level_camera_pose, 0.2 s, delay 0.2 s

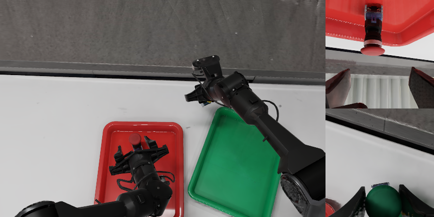R 113 765 453, -15 86 49, 95 -1 30, 37. L -97 782 281, -28 58 76, -93 2 -36, 72. Camera 898, -2 89 46, 100 2 0
R528691363485586549595499530037 L476695320472558576407502464072

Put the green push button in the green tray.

R538692353484586548595500532025
